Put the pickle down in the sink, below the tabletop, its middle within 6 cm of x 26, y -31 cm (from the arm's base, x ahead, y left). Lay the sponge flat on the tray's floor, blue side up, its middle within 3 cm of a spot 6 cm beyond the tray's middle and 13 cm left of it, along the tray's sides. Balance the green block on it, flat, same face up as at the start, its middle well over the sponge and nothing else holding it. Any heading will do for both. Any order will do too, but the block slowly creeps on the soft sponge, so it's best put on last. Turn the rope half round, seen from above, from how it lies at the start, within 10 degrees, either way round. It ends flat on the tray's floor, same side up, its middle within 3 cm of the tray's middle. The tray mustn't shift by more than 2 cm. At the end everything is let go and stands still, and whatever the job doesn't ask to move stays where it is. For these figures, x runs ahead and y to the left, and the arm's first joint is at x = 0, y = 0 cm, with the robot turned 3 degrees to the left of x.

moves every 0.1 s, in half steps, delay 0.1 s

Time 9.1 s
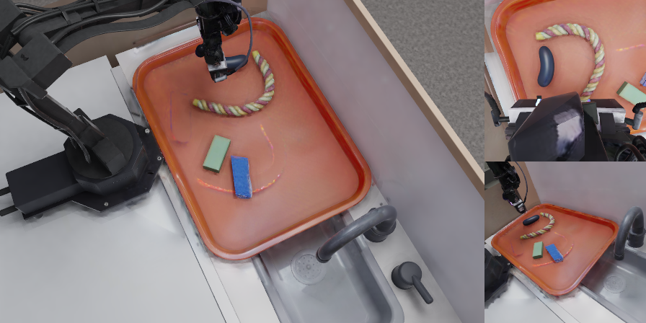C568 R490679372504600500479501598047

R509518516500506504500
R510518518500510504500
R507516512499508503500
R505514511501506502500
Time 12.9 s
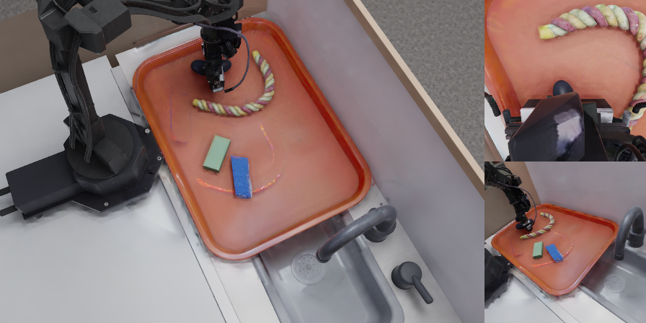C568 R488702378501600501484499599025

R498502494498498501475
R497504493498498501475
R501490497
R503476503
R505452502
R503434503
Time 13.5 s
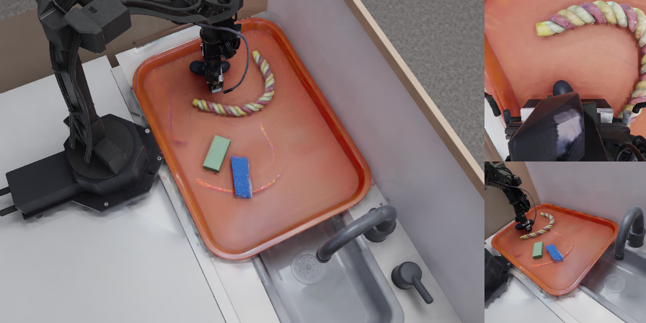C568 R487702377499600499484501599025

R507432506
R506444504
R503466503
R503484503
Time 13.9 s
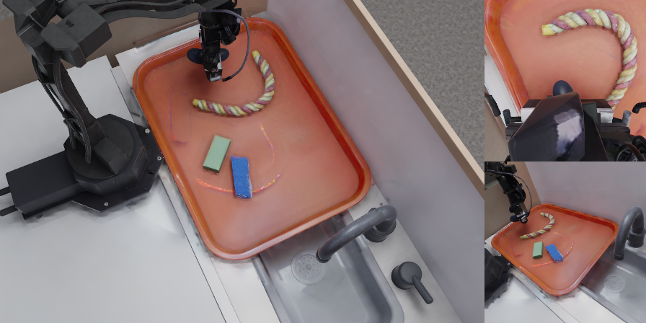C568 R487692377499600499484501599025

R503492501
R503492501
R501492502
R503492501
R500494500
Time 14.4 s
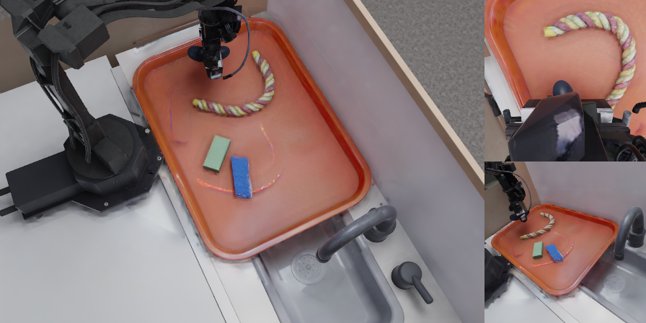C568 R488691378499600499484501599025

R500496500
hold
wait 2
R506494484
R515488468
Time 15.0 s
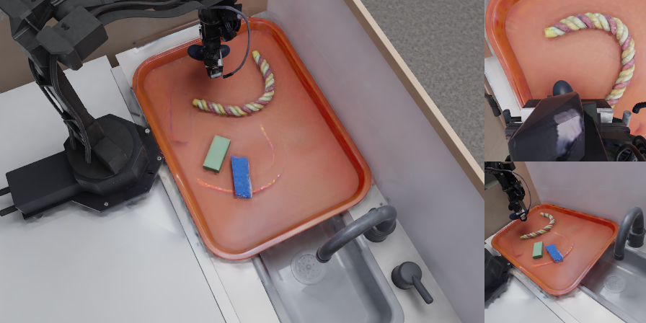C568 R488690377499600500484500599025

R523480447500506500490
R528476436500508500490
R531476433500510500490
R530478431500512500490
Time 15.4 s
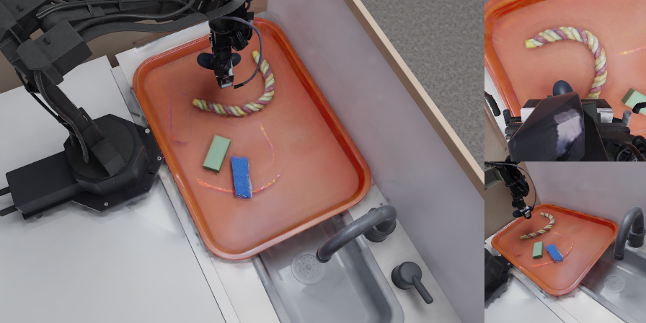C568 R493685369500600501485500599025

R530478431500514500490
R530476431500516500490
R530476431500516500490
R531476433500518500490
